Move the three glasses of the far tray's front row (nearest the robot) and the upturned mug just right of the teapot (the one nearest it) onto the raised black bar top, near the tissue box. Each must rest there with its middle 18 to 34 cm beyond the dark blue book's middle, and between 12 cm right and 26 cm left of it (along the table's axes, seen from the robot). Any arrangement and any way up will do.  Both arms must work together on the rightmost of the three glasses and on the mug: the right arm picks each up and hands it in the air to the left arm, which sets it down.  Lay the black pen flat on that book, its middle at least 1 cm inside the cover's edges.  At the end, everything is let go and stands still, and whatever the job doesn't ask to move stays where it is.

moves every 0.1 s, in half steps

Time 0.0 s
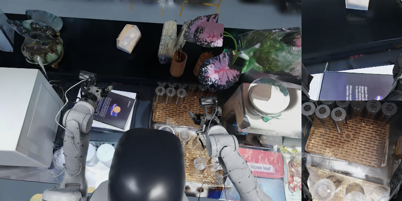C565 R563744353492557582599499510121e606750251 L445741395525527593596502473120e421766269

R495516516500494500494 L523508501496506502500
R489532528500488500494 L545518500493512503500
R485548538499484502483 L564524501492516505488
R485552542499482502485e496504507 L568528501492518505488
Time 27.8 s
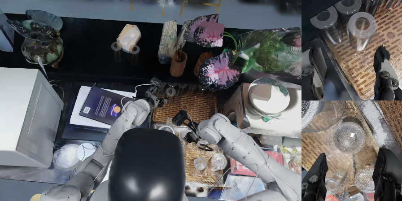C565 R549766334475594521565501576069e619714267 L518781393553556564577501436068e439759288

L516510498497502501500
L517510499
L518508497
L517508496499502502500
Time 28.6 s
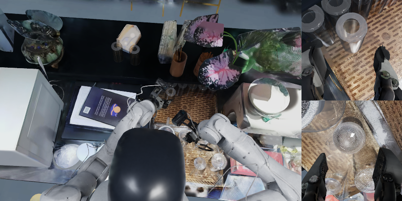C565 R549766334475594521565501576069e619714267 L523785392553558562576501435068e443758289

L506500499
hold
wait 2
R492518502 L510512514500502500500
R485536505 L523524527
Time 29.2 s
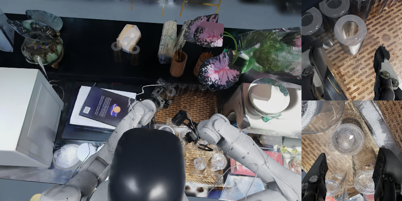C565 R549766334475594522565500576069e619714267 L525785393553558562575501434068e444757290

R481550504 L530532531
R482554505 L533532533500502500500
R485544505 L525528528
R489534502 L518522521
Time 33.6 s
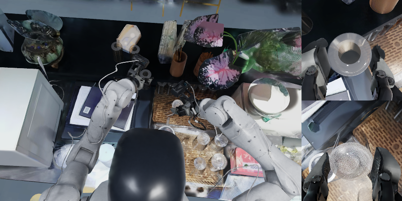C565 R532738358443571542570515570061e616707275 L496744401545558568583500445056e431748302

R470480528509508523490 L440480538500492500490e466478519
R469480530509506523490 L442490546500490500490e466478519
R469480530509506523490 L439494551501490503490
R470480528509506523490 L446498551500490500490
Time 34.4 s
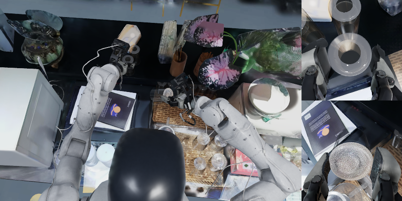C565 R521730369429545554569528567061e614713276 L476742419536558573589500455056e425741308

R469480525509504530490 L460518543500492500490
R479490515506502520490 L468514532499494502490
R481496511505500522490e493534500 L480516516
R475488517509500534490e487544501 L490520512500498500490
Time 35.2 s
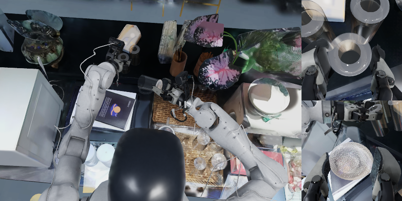C565 R510725376418500558551547572061e608726279 L470747425534558575591500459056e424740309

R471494519508500539490 L500504500
R474494519507500533490 L499504502
R484498511503500521490
R486496507504500519490 L500504500
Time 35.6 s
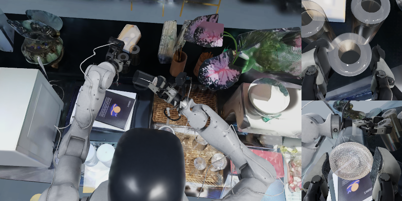C565 R505724379420480557540553575061e602733282 L470747425533557575591500459056e424740309

R487492509506500520490 L501504498
R486498507504500517490 L500504500
R488498507503500514490 L500504500
R492496505502500508490 L498504499
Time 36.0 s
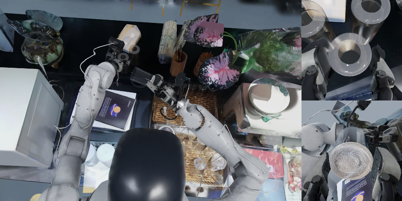C565 R503723381423470556535555576061e599736284 L470747425533557575591500459056e424740309

R492496505503500509490
R493494507504500512490e476524504
R490498505503500514490
R493498503501500510490
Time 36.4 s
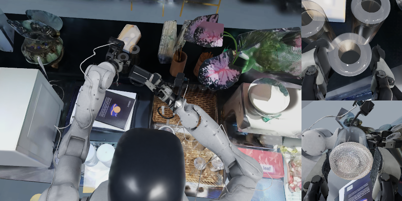C565 R501723382426463556531555577061e595740285 L470747425533557575591500459056e424740309

hold
hold
hold
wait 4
L500502500499500502516
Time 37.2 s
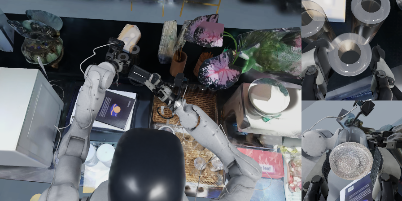C565 R501723382426462556530556577061e594741285 L470747425533557575591501459056e424740309

L500502500500500500516
L500502500500500500513
L503496499
L504492500
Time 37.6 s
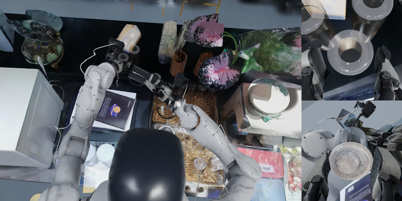C565 R501723382426462556530556577061e594741285 L469749425533558574591501459070e423741308

L503492502
L503490502
L498482489
L492472478
L488458466500500496500
L487452458498500492500
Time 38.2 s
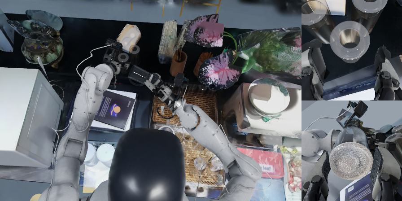C565 R501723382426462556530556577061e594741285 L467745419534559573591499459070e421742307

L488450456495502485500
L491456459492502478500
L493466467488502474506
L498476473484504469506e481498497
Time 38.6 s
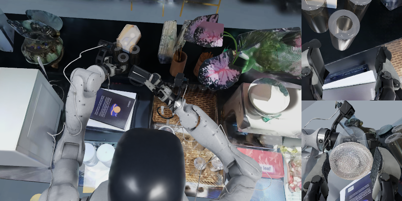C565 R501723382426462556530556577061e594741285 L466738411545559567589480458074e419743305

L499478476484504466506e476498497
L494480477484502469500
L496482476484502469505
L499480476484502466500
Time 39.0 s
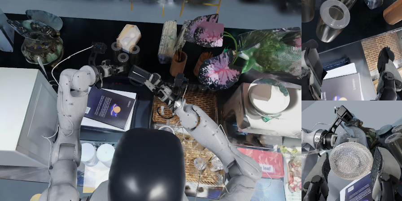C565 R501723382426462556530556577061e594741285 L466736405560555559580455460080e416744304

L503480476484502466505e475502491
L502480475484504466500e466500490
L496486476483502470500
L498486477483502468500
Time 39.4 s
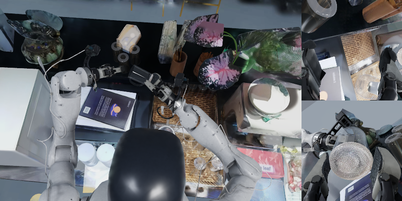C565 R501723382426462556530556577061e594741285 L467733399573545551566433466084e412745302

L506482475481502466500e484506488
L511482476480502468500e480504487
L512484474480500473500
L519480474479500470500
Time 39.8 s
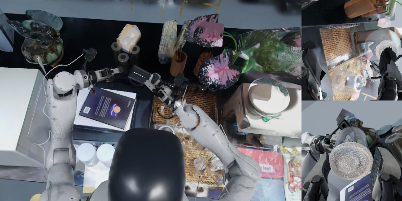C565 R501723382426462556530556577061e594741285 L470730393583535544548415477084e411747299

L527474472479500470500
L527476472477500469500e494510487
L528474471479500470500e489510484
L522484474478500474500
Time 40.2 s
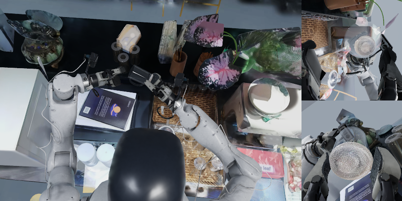C565 R501723382426462556530556577061e594741285 L476725387589523539528404493084e412750297

L533482478482502476500
L538484489485500479500
L545490500493500486500
L543494506495500492500e513500506
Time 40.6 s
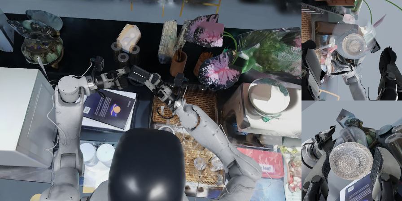C565 R501723382426462556530556577061e594741285 L483723385591515537516401502084e418752296

L538496508e505496508
L528498508
L523498508
L522496507
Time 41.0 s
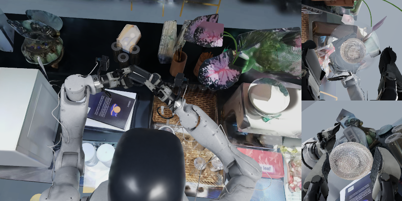C565 R501723382426462556530556577061e594741285 L488724387591516537516401504084e419752297

L519496507
L517494506
L517496506
L517496506
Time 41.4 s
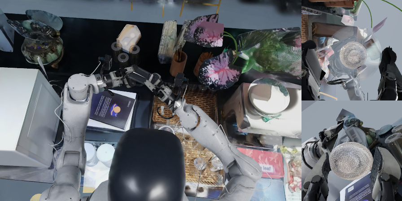C565 R501723382426462556530556577061e594741285 L491724388591516537515401504084e420752298

L516496505
L511494502501500498460
L504492500501500498460
L503494499501500498460
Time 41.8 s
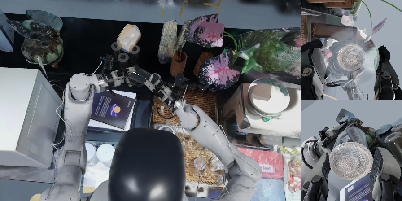C565 R501723382426462556530556577061e594741285 L492724388592515537515401503069e421751298

L503496499501500498460
L504496500501500498460
L504496500500500500460
L503496499
L503494499
L504496500
L504496500
L503496499
L503496499
L504496500
L504496500
L503496499
L503496499
L504496500
L504496500
L503496499
L503498499
L504498500
L504498500
L503498499
L503498499
L503498499
L504498500
L504498500
L503498499
L503498499
L503498499
L503498499
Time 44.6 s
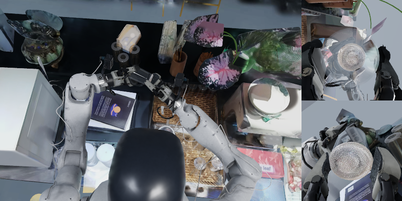C565 R501723382426462556530556577061e594741285 L492724388592515537515401503069e421751298

R500500500500500500518 L503498499
R500500500500500500518
R500502500500500500515
R502510504 L502496501
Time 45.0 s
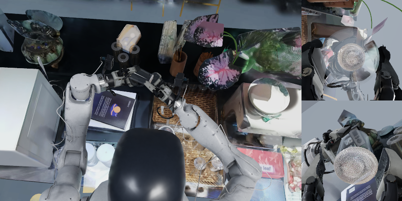C565 R501721381426461555529556578077e594741285 L493724388591515537515401504069e422751298

R502510504 L500494500
R502510504 L500496500
R502510504 L499496502
R513516494 L499496502
R524522485 L500494500
R532532473495500497500 L484494514503500507490
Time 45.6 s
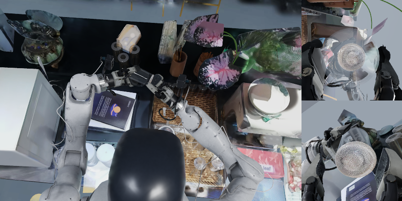C565 R504723379426461555529556578077e597740282 L493725389591516537516401504069e421751299

R533536464493500493500 L467494526505498515490
R520540461484500488500 L448492540506494523490
R509542460480500483500 L445492545508494529490
R501528469486500489500 L461492532506496520490
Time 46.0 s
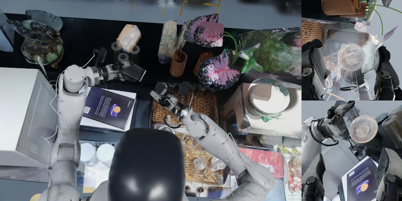C565 R507728372424472558534560573077e604738276 L483725396586529541531405501069e415744304

R492526476484500488494 L461490532506496520490
R482532472477500480494 L451494540505496525490
R484524473482498484500 L452490538506496520490
R482518472484498485500 L453490536506496523490e465448521
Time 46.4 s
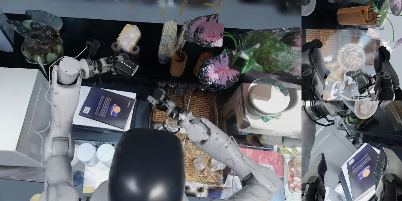C565 R505732367421486560539564566072e607736274 L475725402581539544544410499069e410737308

R482530472478500479500 L447494542506494528490e464440522
R483522475482498484500 L449490539506494523490
R483520475482498484494e503498499 L453490536506496523490
R482528472477500480494 L447492542506494528490
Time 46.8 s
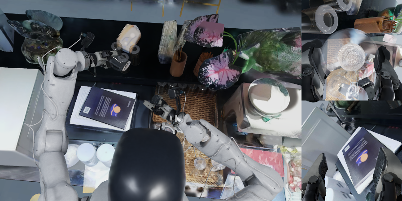C565 R501737362421508561549568555069e608733274 L464725411570553549561421498069e405725312

R484516473483500486500 L453490536505494522490
R481518474484498485500 L453490536505496522490
R479528470478498479500 L446494544506494528490
R481520474484498485500 L454490535506494520490e489452510
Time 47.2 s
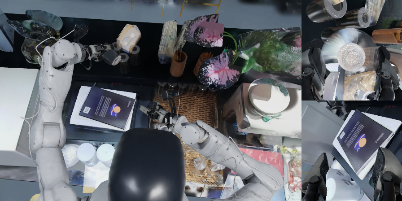C565 R498740357423524558557568546067e608732276 L455726418559562552573432498069e405717315

R481518471482498484493 L462498530508494522490e490460505
R479532465472500477493 L453512536510492533490
R473534454473498475493 L462522530511492535490
R475538450474498474500 L474528522511492535490
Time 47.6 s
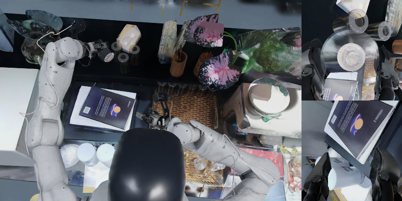C565 R493746349429548552568565534059e604730282 L446729426540570560587451498069e404712316

R480544447478498474494 L486534515508494531490
R484546444482498476500 L490534512509494527490
R488544452484498480500 L493528507508496522490
R493544452486500481500 L497526505506496520490
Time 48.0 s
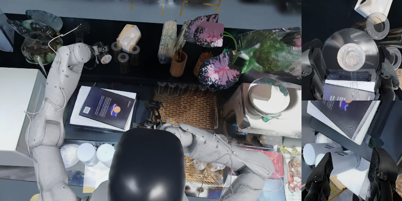C565 R491754339438564544578557526054e600728288 L442736428523572565595469500069e404713316

R495550449486500481500 L495524508508494522490
R492554442484498480500 L495528508508496522490
R498534466491500485500e497422534 L500516504506500513490
R505534470495500482493 L497516505506498513490
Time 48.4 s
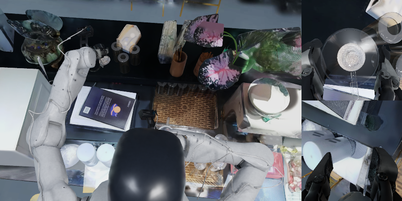C565 R489761330444574538583551522054e598720293 L441741429514572568598480502069e405715316

R501544458489500481493 L495520508507496519490
R500556445486498477500 L496530507506496520490
R502534471494498484500 L501518503504498512490
R501534469494498484500e467456526 L500516504503498509490
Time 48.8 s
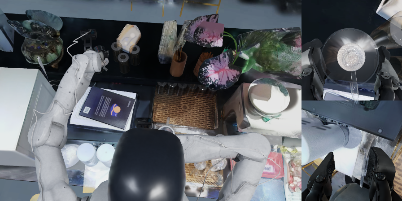C565 R488769321454583532589543518048e591708300 L439745431502570571600492504069e406716316

R499546457489500481500e451450532 L497518508504496512490
R499554447487498475500 L497528505504496512490
R501534472494500484500 L498518503505498508490
R501534469493500486493 L499514502
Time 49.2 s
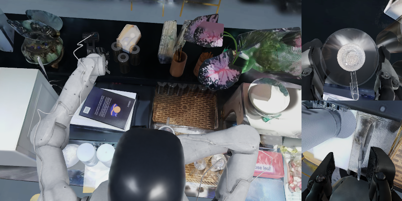C565 R486777313464590526593533516047e582702306 L438750432496568573600499507069e407718316

R501546458489500481493e443476523 L502512501502500504490
R500554445486498477500e427478525 L499516502
R501532472493500486500 L502510501
R498530473491500487500 L499506502
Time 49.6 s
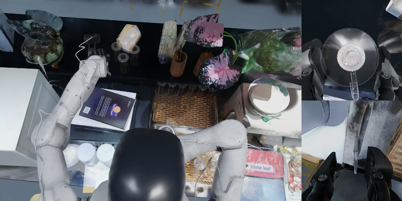C565 R486784305474595519596524514041e572699309 L438753432495568573600500507069e407719316

R500536467491500485500e443484511 L499504502
R498540458489498484500e436474511
R503530476494500487500 L499502502
R502520489497500493500
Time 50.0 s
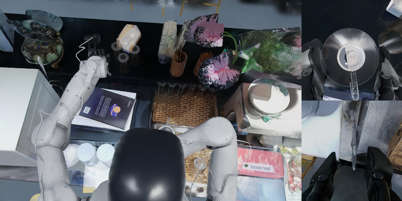C565 R485790299483598513598516513041e561696311 L438753432495567574600500507069e407720316

R501518487495500492495e461470501
R502518482495500492495e451460499
R505514492498500492500
R504512493497500493500
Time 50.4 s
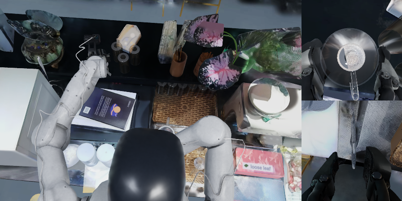C565 R484793296487599510598512512037e554692311 L438753432495567574600500507069e407720316

R503512492496500495500e464470496
R503512488496500495500e458462492
R507510497500500493500
R505510496499500494500
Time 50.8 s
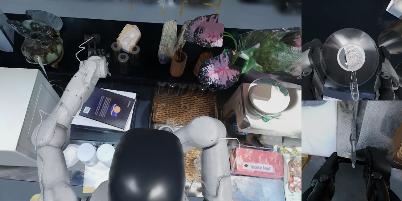C565 R484795294489599508599510512037e548687310 L438753432495567574600500507069e407720316

R502508497e477486495
R504506498e482484495
R505502503
R505502503
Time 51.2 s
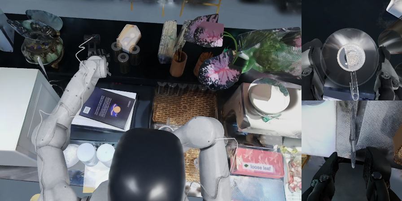C565 R484795293490599508599509513037e546686310 L438753432495567574600500507069e407720316

hold
hold
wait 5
R498514492 L500500500499500502518
R499528483 L500500500499500502518
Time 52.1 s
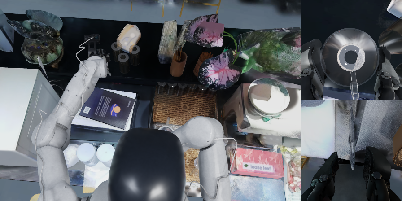C565 R484796294490599508599509512037e545686310 L438753432495567574600501507070e408720316

R498542473 L501500498500500500515
R498548470e472536503 L503496499
R498546473 L502486497
R500542481 L500476496
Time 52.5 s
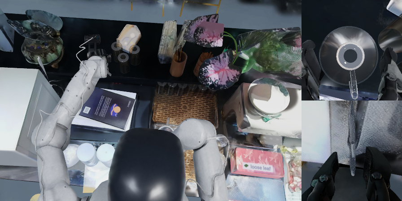C565 R484806289490599508599509512037e541693310 L438753432495568573600501507086e407719316

R499532490 L500456493
R499524494 L502442489
R498516499e508528503 L502432489
R498510499e511526505 L501430487
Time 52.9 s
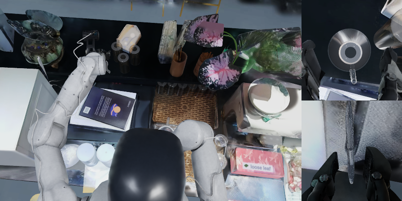C565 R484810288491599508599508513037e540697311 L439745430495568573600501507086e406716316

R498504496498500499463 L500434488
R498502496500500500463 L501440491
R497492501499498502477 L500466496
R498482503499496502491 L498484499
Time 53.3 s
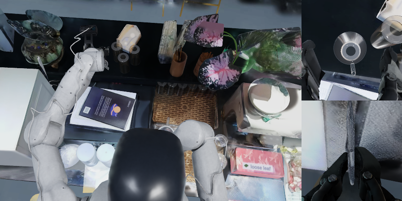C565 R484810288491599507599508513009e541698311 L439734428495568574600500506086e404711317

R499466516500490500491
R499456523500486500491
R497456527502486501491
R498462525502486501491
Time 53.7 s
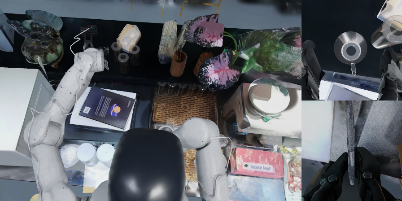C565 R484802292490599505597508522009e543691311 L438734428495568574600501507086e404711317

R500468519502488501491e497454491
R499476516503492499491e490456489
R500482514503494499491
R501484510500494500491
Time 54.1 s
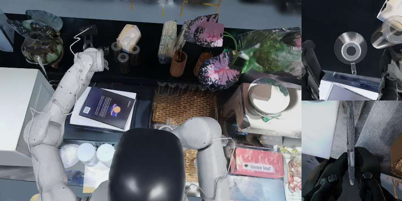C565 R484798295490599505596508528009e543684309 L438734428495567574600501507086e404711316

R499486509
R499486509502496501491e494476491
R499488509502494501491e491474492
R501488510501494498492
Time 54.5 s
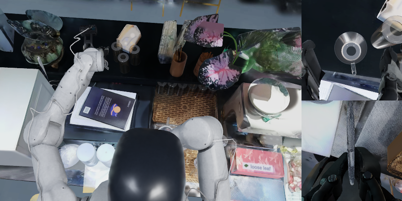C565 R484795296489599505595509531009e543680308 L438734428495567574600501507086e404711316

R500490507
R500494504
hold
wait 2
R495480516
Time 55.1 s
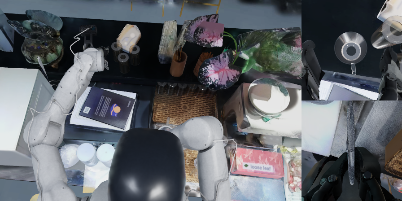C565 R484794297490599505594508532009e543678307 L438734428495567574600501507086e404711316

R491460530
R485438550
R482426557
R478416567
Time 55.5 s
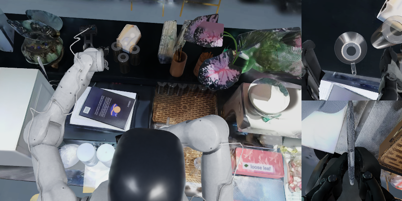C565 R482783304490599504594508532009e545672305 L438734428495567574600501507086e404711316

R479414570
R478424579e492454471
R478436583503504502492e484466478
R480458582
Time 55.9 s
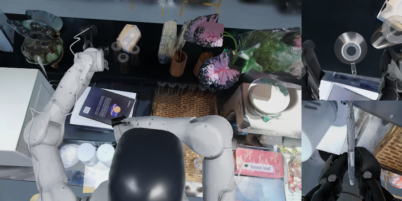C565 R477767320490599505595508531009e544663300 L438734428495567574600501507086e404711316

R481476578
R484488566
R484496566
R483502567
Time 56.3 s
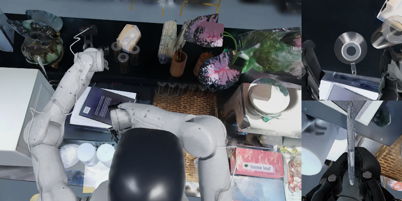C565 R474764334489599505595508531009e539666301 L438734428495567574600501507086e404711316

R482504572e482546521
R481506571e482554524
R478506564
R480506556499502502492
